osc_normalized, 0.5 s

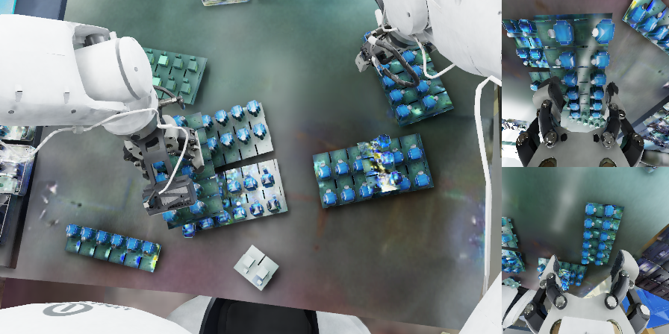R 530 -271 113, 21 12 -97, 45 -89 -1, 101. L 349 69 98, -18 -5 -98, -29 96 0, 75. Camera 146 -200 843, 25 18 -95, 5 -98 -17

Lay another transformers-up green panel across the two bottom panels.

[0.057, -0.072, -0.040, -0.007, -0.007, -0.095, -0.69, 0.000, 0.001, 0.000, 0.000, -0.001, 0.002, 0.44]
